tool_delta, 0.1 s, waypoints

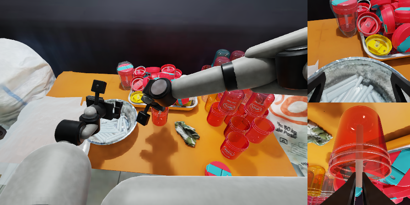R 32 470 441, 30 87 40, -81 0 59, 8. L -178 454 445, 23 43 87, 97 1 -26, 89. Base. Camera 580, 0 72 70, 100 0 0

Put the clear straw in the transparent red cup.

R504500508500500500494 L500501501501499499500 B500500500
